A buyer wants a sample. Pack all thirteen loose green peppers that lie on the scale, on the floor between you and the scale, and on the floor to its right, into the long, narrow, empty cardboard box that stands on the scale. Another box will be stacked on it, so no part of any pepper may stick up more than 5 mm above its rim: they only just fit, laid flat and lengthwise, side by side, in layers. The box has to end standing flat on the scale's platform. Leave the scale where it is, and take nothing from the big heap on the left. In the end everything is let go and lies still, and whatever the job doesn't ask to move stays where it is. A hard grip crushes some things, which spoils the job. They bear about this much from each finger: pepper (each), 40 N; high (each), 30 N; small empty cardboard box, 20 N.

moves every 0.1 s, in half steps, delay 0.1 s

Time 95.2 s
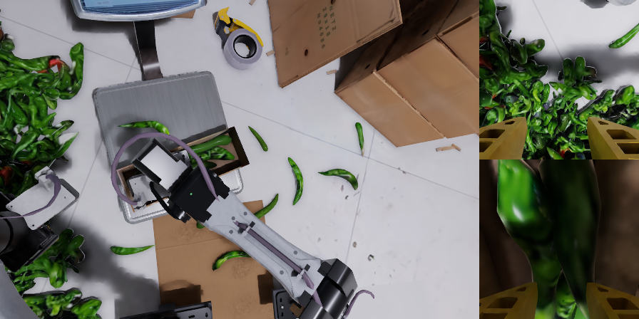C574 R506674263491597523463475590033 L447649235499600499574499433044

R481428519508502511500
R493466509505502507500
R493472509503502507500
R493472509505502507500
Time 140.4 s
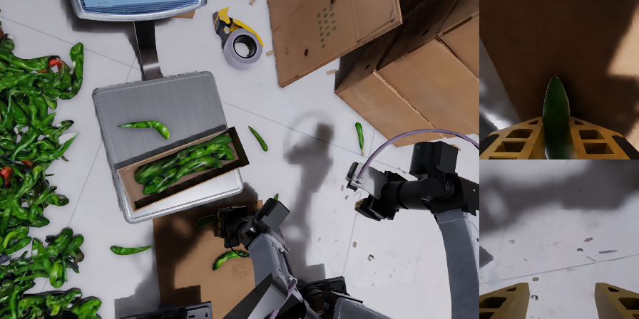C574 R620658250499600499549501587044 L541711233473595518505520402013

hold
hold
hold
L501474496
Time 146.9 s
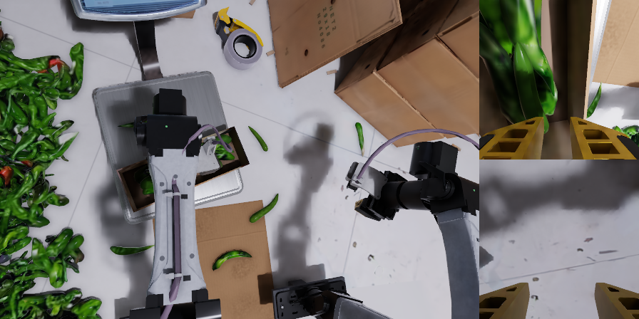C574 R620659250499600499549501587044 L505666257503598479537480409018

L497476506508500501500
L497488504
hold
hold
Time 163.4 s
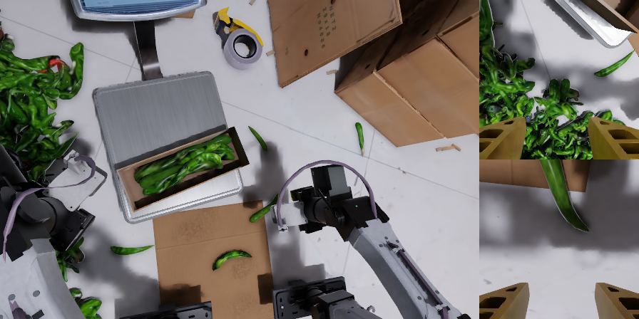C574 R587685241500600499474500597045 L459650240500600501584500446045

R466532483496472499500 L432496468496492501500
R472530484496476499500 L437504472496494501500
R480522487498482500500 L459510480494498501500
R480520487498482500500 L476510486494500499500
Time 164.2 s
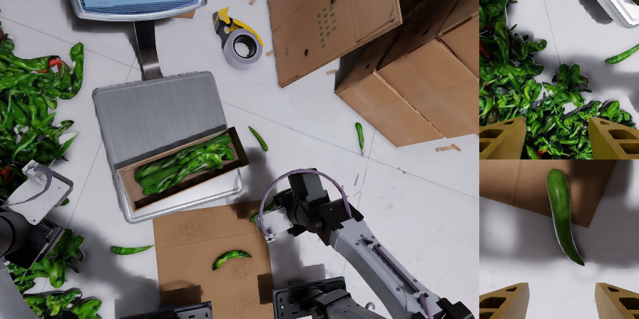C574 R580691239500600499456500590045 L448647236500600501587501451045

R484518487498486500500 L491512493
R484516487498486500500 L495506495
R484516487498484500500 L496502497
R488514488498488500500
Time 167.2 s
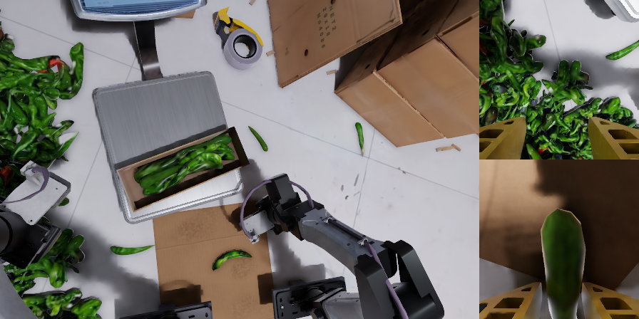C574 R575712237500600498446502584025 L447649235500600499587500450045

R502500502500502500492
R502500502500502500492
R502500502500502500492
R502500502500502500493
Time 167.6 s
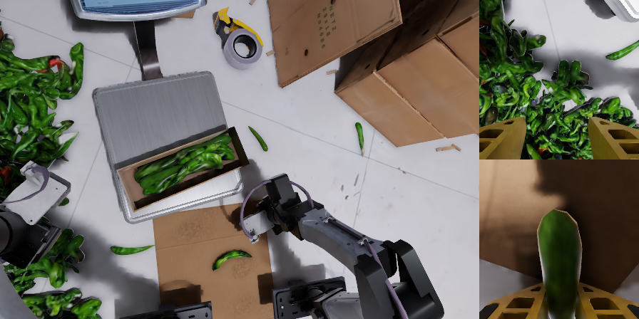C574 R575712237500600498447502585014 L447649235500600499587500450045

R502500502500500500495
hold
hold
hold
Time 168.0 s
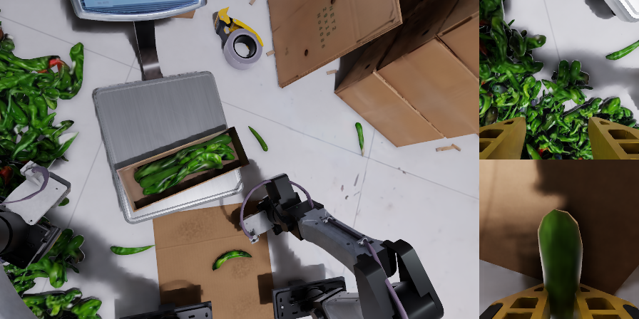C574 R575712237500600498447502585012 L447649235500600499587500450045

R500458502502500500506
R500420502
R466388521508510503500
R429378554519520507500
R406380561521528507500
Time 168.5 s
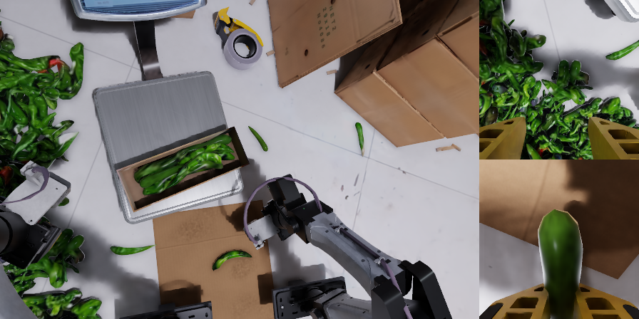C574 R575702234503600492449508585012 L447649235500600499587500450045

R404384548519534507500
R405384542517538507500
R404380544517540509500
R402378544519540509500
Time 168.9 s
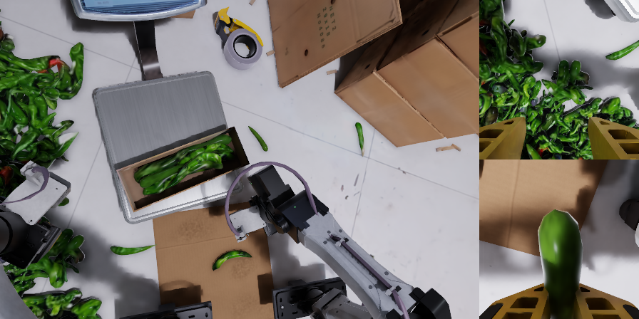C574 R561685240502600496460505591012 L447649235500600499587500450045

R402382544517540509500
R399396540515540508500
R395410541511540506500
R412444531510534503500
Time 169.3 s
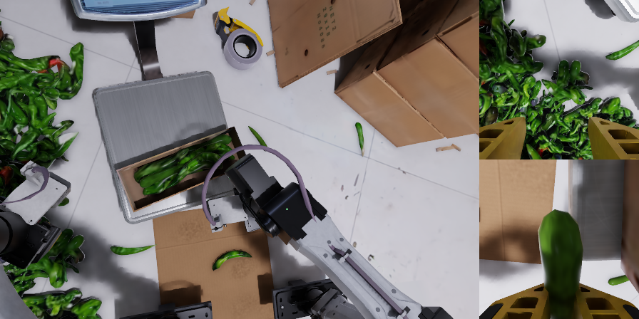C574 R545667246498600501476498597012 L447649235500600499587500450045

R431468528510528503500
R455484518506522501500
R463486515506516501500
R468484513506512501500
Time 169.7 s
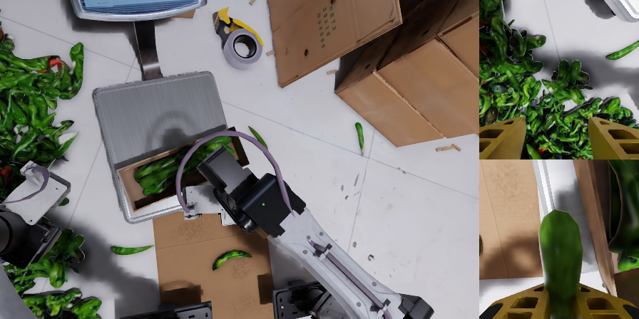C574 R534663249497600503489497599012 L447649235500600499587500450045

R472484512506508501500
R474484512506508501500
R474486510506506501500
R474486510508506501500
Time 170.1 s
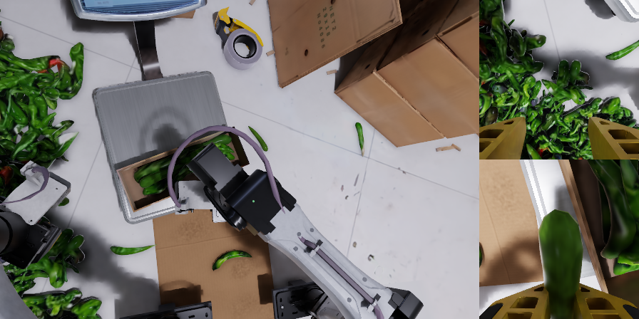C574 R531663250497600503493496600012 L447649235500600499587500450045

R474486510508504501500
R481486507506502501500
R487488506506502501500
R491488505
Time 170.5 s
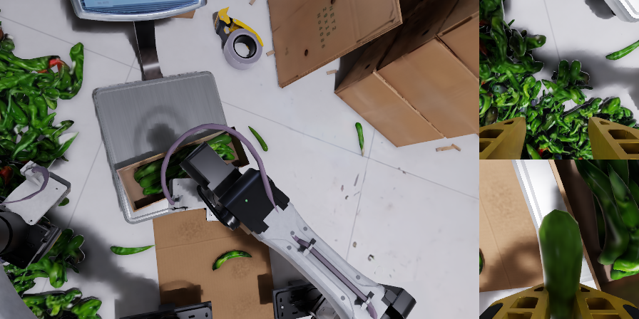C574 R528663251497600504495496600012 L447649235500600499587500450045

R491488505
R493488505
R493488505
R493490505
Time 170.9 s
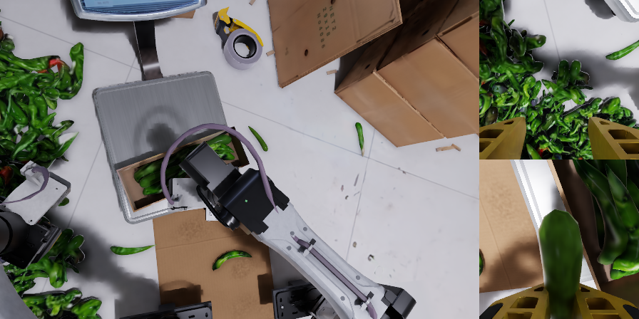C574 R528662251497600505496495600012 L447649235500600499587500450045

R495492503
R498496502
hold
hold
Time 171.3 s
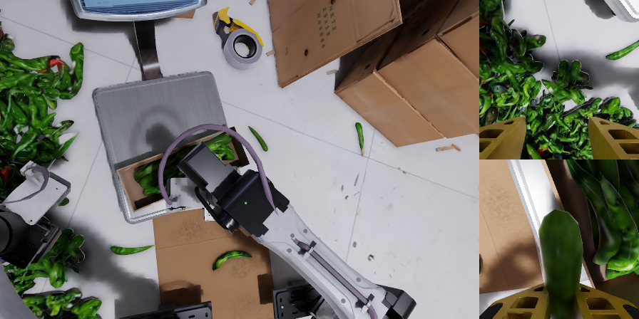C574 R527661252497600506496494600012 L447649235500600499587500450045

hold
R471500508
R441500515502500500500
R424504521506500503500
R424506521
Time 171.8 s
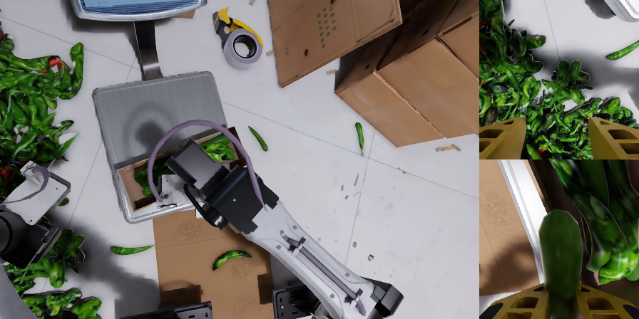C574 R521661254497600508495492600012 L447649235500600499587500450045

R426504521504502503500
R425504525506504503500
R423506525509504507500
R421506525510502512500
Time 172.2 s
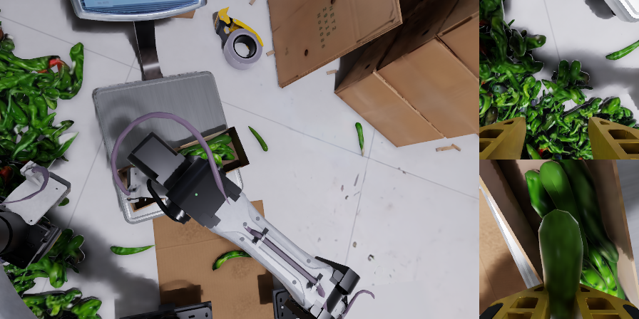C574 R507661257495599510495490599012 L447649235500600499587500450045

R432506522510502512500
R449522517507502505500
R463540515
R480552509501502496500
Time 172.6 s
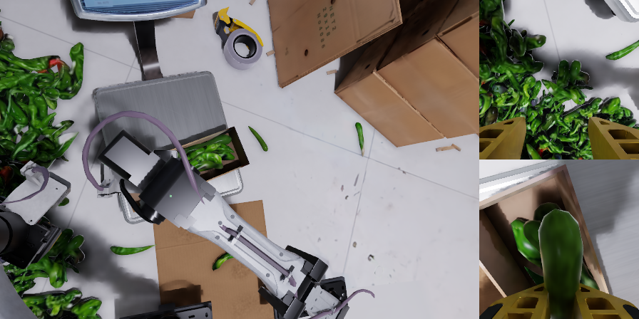C574 R496663261489598515496484599012 L447649235500600499587500450045

R495556503497502491500
R500548502497502493500
R502546500495502493500
R502544500495502493500
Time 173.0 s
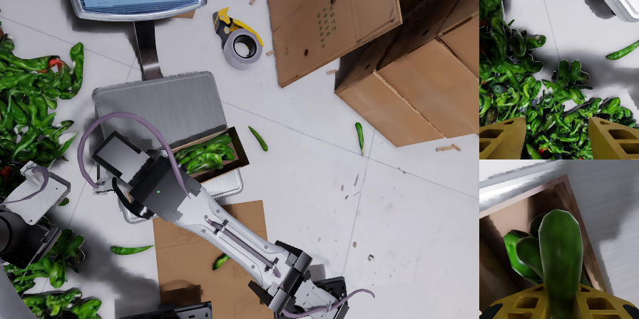C574 R494669261491598515496485599012 L447649235500600499587500450045

R504544499497500495500
R502534500
R507526497
R509508497498500498514
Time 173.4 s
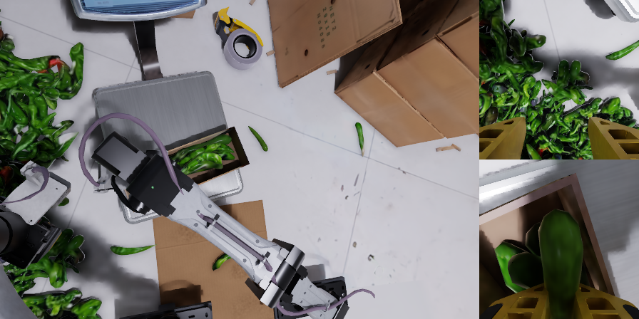C574 R494676262493599514496486599012 L447649235500600499587500450045

R509502497498500498508
R507500497
R507500497
R506500499
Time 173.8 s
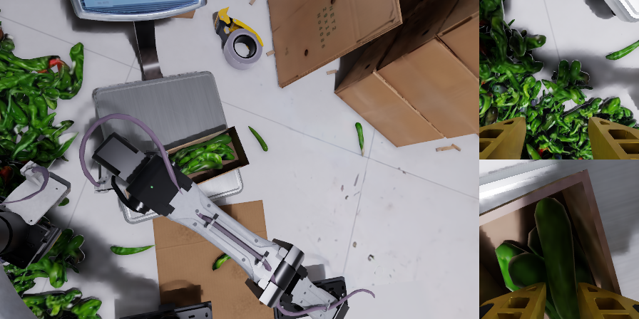C574 R494676261493599514496486599021 L447649235500600499587500450045

R507500497
R507500497
R504478501502500502500
R499454504505500505500
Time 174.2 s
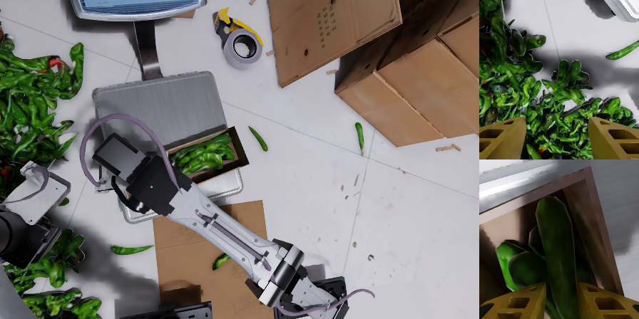C574 R494677261494599513496487599021 L447649235500600499587500450045

R497418506508500511500
R491384509515500518500
R486396512515500520500
R488412510513500518500
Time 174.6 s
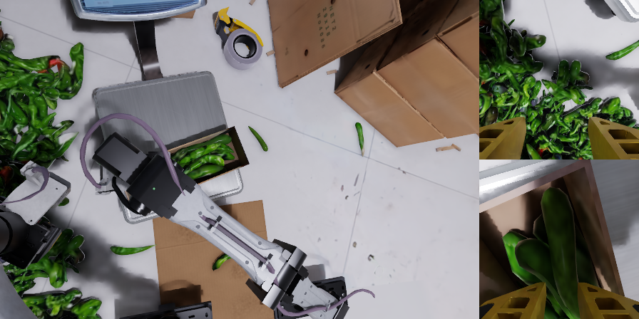C574 R495672261494599514496486599021 L447649235500600499587500450045

R491436509510500514500
R491456507508500511500
R493460507507500509500
R493460507507500509500
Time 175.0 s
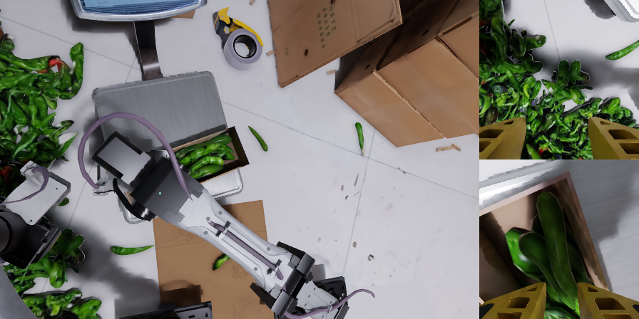C574 R494667261491598516497484599021 L447649235500600499587500450045

R495464505505500509500
R495470505505500507500
R495480503503500505500
R497492504
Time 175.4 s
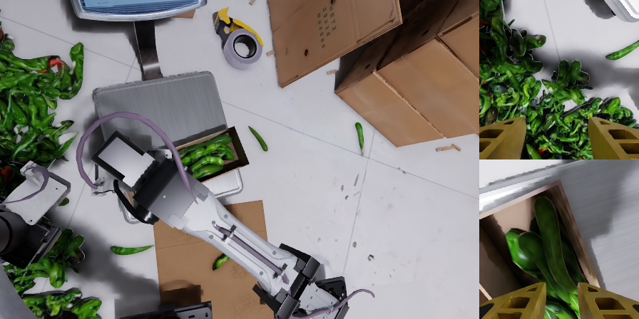C574 R494663262487598518497481598021 L447649235500600499587500450045

hold
R502506500
R502506500
R502506500
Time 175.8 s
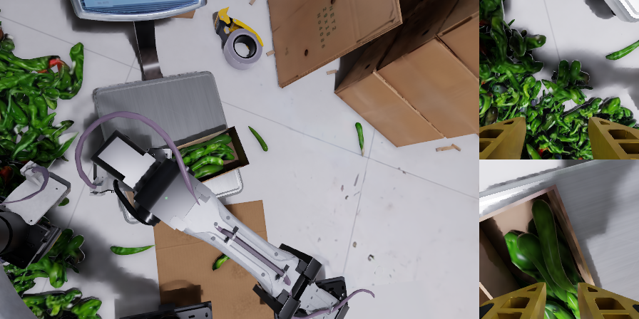C574 R493662262487597519497480598021 L447649235500600499587500450045

R500506500
R500506500
R500506500
R500510500
R502512500
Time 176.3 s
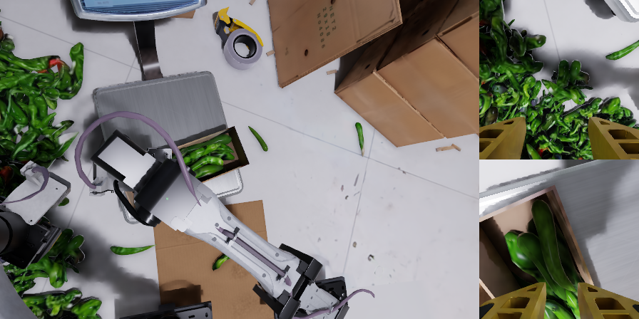C574 R493661262486597519497480598021 L447649235500600499587500450045

R502512500
R531512497496506497500
R562510493494510499500
R587500485492514499500
R569478496495514503500
R569472498497516506506 L527514492500506500500
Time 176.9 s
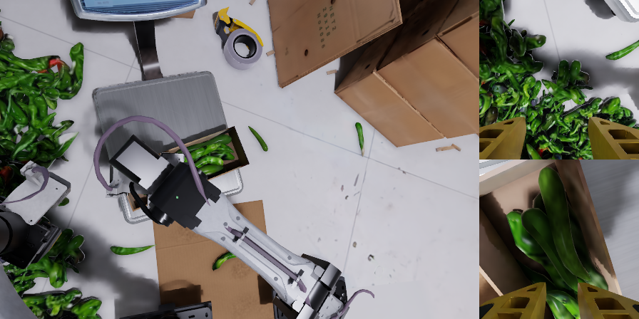C574 R502665260490598517500483599021 L447649235500600499587500450045

R572486493495516503506 L553526486500512500500
R589496483490518501500 L579534475498516500500
R564494489493514503500 L565512483502516502500
R564492491493514505500 L567508484503516505500
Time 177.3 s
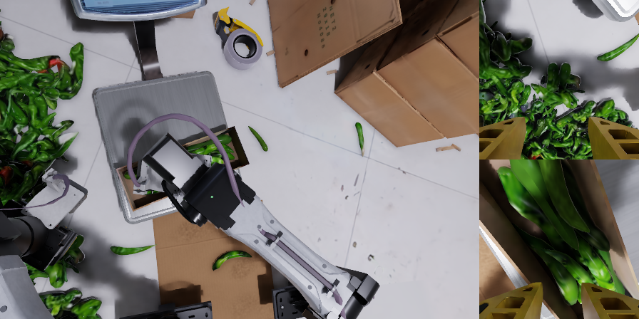C574 R514663260492598517508484598025 L454654232501600497585497447045

R569494488493514505500 L572518480504518503500
R586496482489516504500 L589528475500522500500
R562494489493514505500 L565518481500516502500
R560492489493514505508 L563520483502516502500
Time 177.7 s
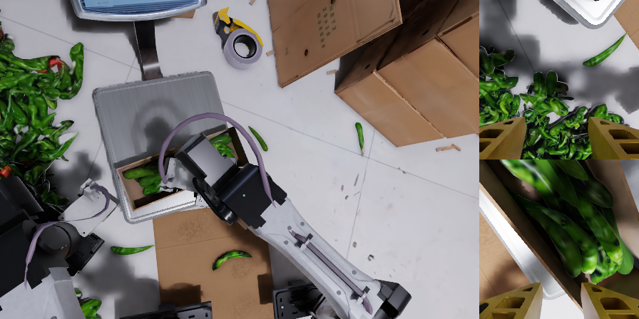C574 R525662259493599515515486598025 L464658230501600497580498440045

R567498484493514505508 L568526480502516502500
R584500480489516504500 L585532472500518500500
R563496487493512505500 L562520479502512502500
R559496487493512505500 L561522481502512502500
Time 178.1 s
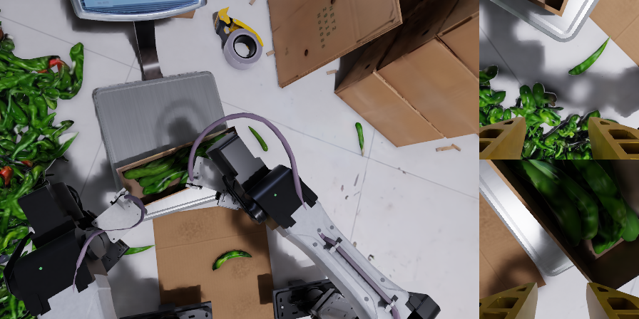C574 R537661258493599513523489597033 L474662227500600497574498433045

R567502482491512503500 L568528480502514502500
R582504480490514502500 L583536472500516500500
R563502485493510503500 L560524477500510500500
R561500483493508503508 L560524477502510500500
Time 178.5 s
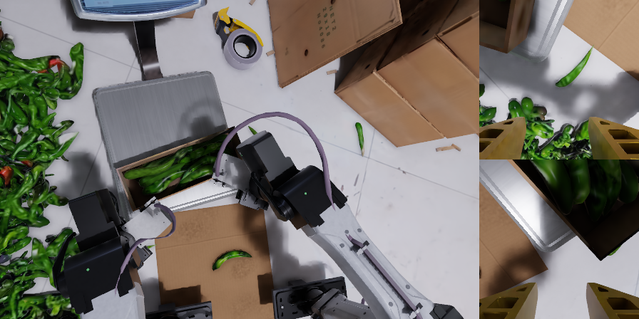C574 R548660258494599512532491594033 L485666225500600498568499426045

R568504478491508503508 L568530478502512500500
R582504478490510502500 L581536470500514500500
R561502481492508501500 L558526476500508500500
R558504478492506501500 L558528476502508500500
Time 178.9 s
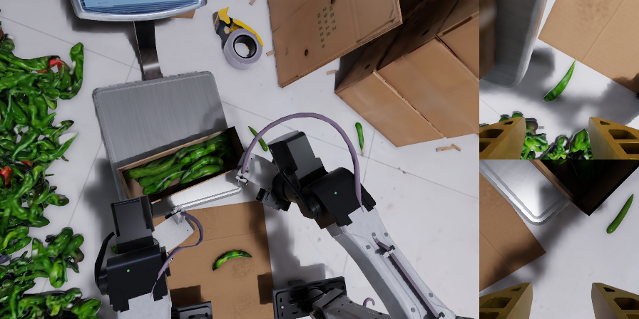C574 R560659257495599510539492592040 L495670222499600498561499421045

R566506476492508501500 L566532476502510500500
R583506474490510501500 L580538467500514500500
R562504479491506503500 L554528474500506500500
R558506478491506503505 L554528474500506500505
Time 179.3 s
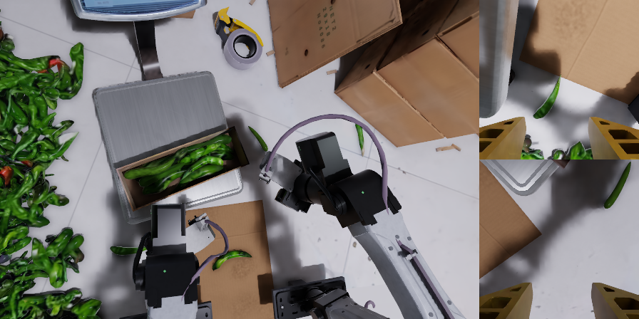C574 R571659256497600509546494589040 L505675220499600498554499416045

R564508475490506502505 L563532473502508500505
R581508474490510502500 L576538467500512500500
R556506478493506503500 L551528471
R554506478493506503500 L551528471500504500500
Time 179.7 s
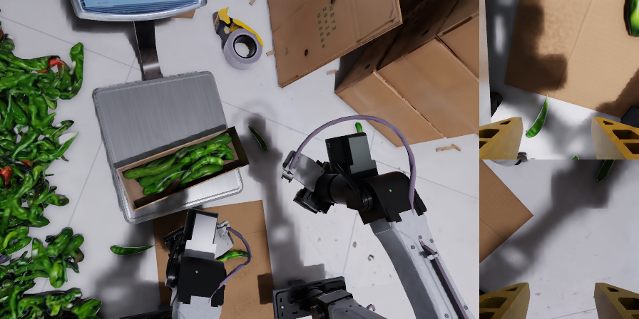C574 R583659255498600507553496585044 L516679217499600499546500411050

R562506477491506503500 L559536470500506500500
R579508475490510502500 L572542464498512502500
R554508476491506503500 L547536467495504503500
R552508475491504503500 L545536466495504503500
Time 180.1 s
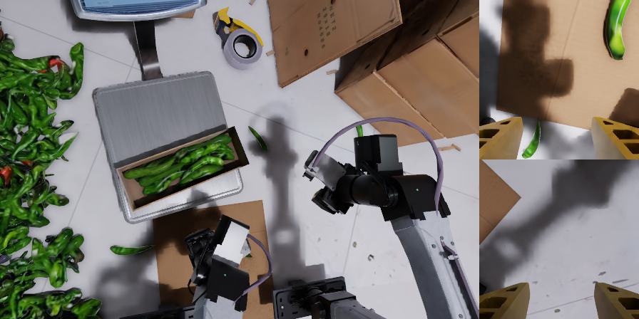C574 R594658254498600505559497581044 L527683215500600501539501408050

R560506475492506501500 L552538465495506503500
R572506476492508501500 L560542462495510503500
R554506480494506501500 L540536465495506503500
R545504482496502501500 L531530470497504504500
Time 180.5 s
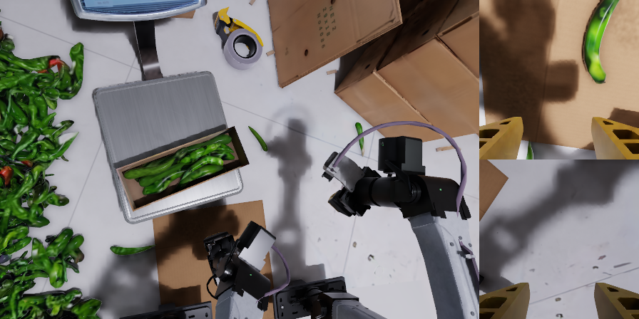C574 R605658252499600503564499577044 L537688213500600501533501405050

R541504486496502501500 L528528472497504504500
R541504486494502501500 L526528472497504504500
R534504489496502499500 L522524477497504504500
R527502494 L517518480
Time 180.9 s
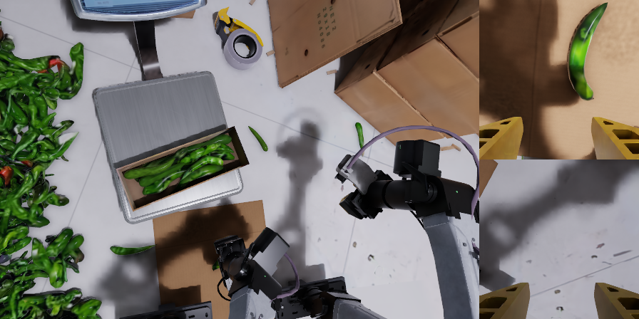C574 R612658251499600501567500574044 L543691210499600500529500404050

R525502496496500499500 L517516484500502502500
R523502497 L516512488502502500500
R522502499496502499500 L516510490502504500500
R522504501 L516510490
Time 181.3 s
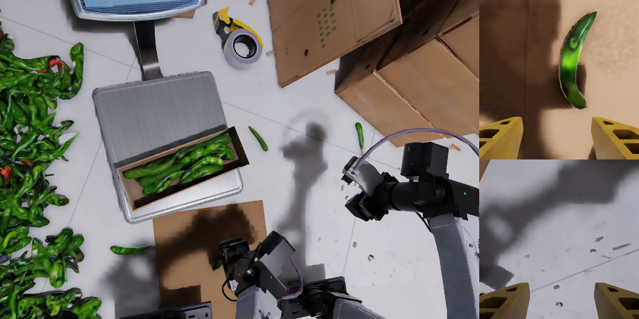C574 R615658250499600501568500573044 L545694208499600500528500404050

R522504499 L518510490500504500500
R516506500 L513506494
R510504501 L510502498
R506506503 L510498499
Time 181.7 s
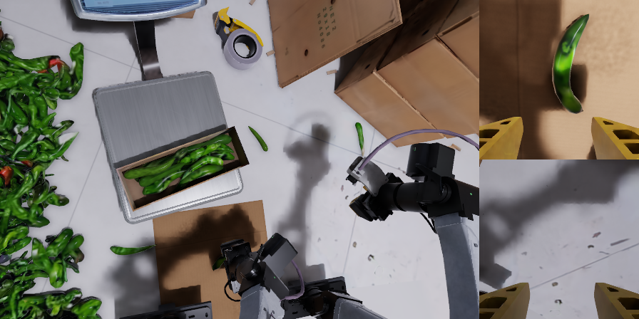C574 R618658249500600501569500572044 L546695207497600499526499404050

R506504503 L510498499
R506506501 L510498499
R506506501 L510498499
R504504501 L508498499
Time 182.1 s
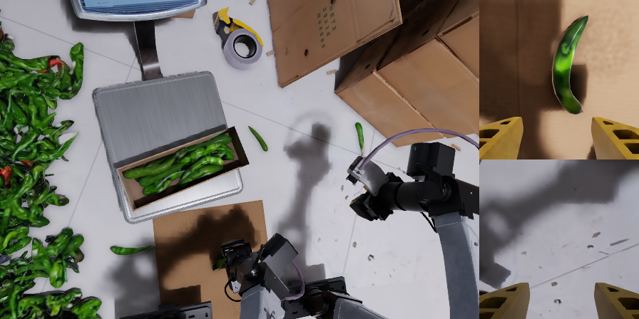C574 R618658250500600500569500573044 L547695207498600499526499403050

L506498501
L504498501
L504498503
hold
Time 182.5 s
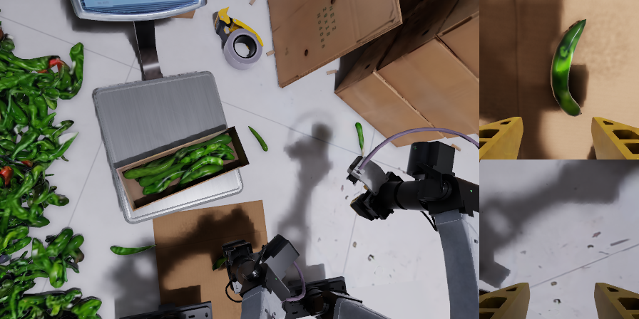C574 R618658250499600499568501573044 L547695207498600499526500403050

hold
hold
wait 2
L510526499502514500500
L520550501502528500500
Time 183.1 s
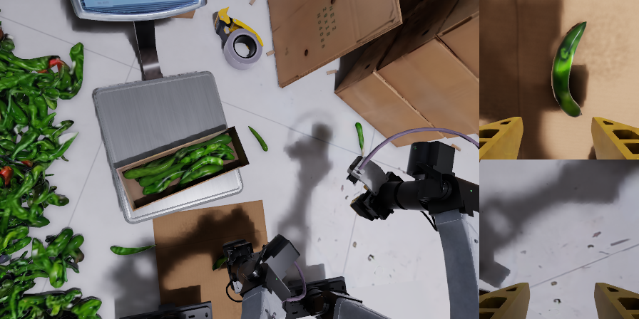C574 R618658250499600499568501573044 L549695207500600500525500403050

L507574495497526504500
L486584488495518509500
L475574480493510509500
L464564472490508513500
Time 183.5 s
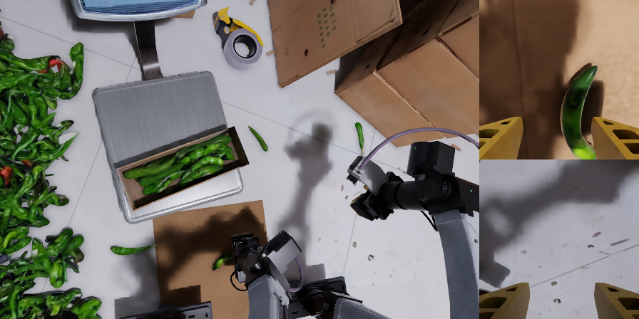C574 R618658250499600499568501573044 L555705210504600504517503401050

L465544475492506511495
L471534477493506509495
L471524477495504507492
L471518477495504509492
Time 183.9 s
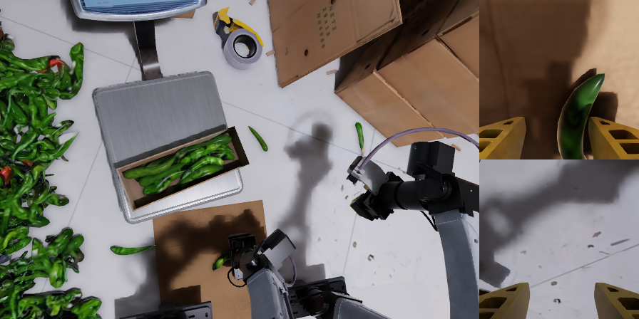C574 R618658250499600499568501573044 L554710210502600503516502401044

L469514477493504509492
L471514477493504509492
L471514479495504509492
L471514479495504509492
